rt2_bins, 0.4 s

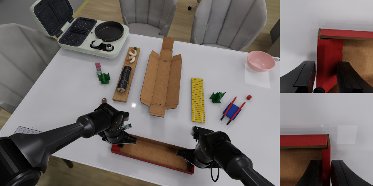R 282 -161 25, 0 -1 -100, -4 -100 1, 9. L 288 132 32, -3 -2 -100, -3 -100 2, 23. Camera 105 -3 695, 54 12 -83, 22 -97 0

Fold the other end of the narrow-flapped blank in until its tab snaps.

0 128 128 128 128 128 128 255 127 128 128 128 129 128 186
